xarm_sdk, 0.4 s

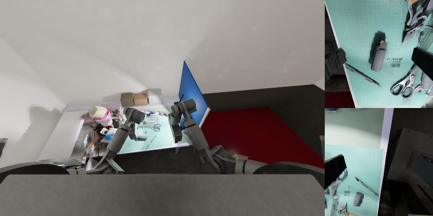R 425 -90 153, 2 -7 -100, -98 -22 0, 96. L 469 205 84, 0 0 -100, 99 13 0, 96. Base. Camera 62 -1 898, 64 0 -77, 0 -100 0
right.set_servo_cartesian([424.9, -90.0, 152.8, 180.0, -4.1, -77.4])
right.set_gripper_position(850)
left.set_servo_cartesian([469.5, 205.0, 83.9, -179.9, 0.0, 97.5])
left.set_gripper_position(850)
base.move(0.0, 0.0, 0.0)

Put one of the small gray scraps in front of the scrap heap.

right.set_servo_cartesian([424.9, -89.9, 152.9, 180.0, -4.1, -77.4])
left.set_servo_cartesian([469.5, 205.0, 84.0, -180.0, 0.0, 97.5])
base.move(19.2, 3.2, -0.3)
